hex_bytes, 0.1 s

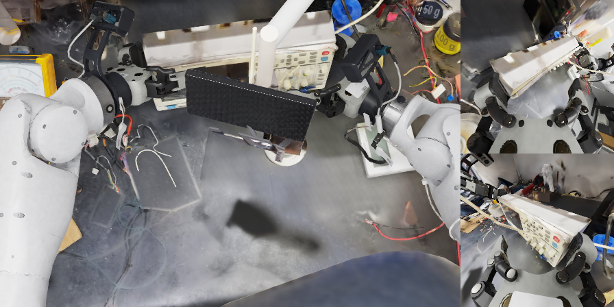R 124 886 403, -80 14 58, 59 15 79, 121. L -87 860 393, 64 49 59, 76 -51 -40, 121. Camera 1013, 0 96 28, 100 0 0

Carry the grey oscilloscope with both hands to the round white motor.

7FD8287D77FD7FB7F50007F57C57D78207F47F3000
